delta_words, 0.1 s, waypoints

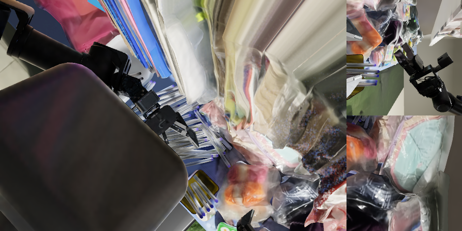R 235 769 -114, 42 57 71, 86 0 -51, 106. L 32 773 44, 65 10 -75, -76 0 -65, 49. Camera 929, 0 98 17, 100 0 0

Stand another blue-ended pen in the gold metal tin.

done
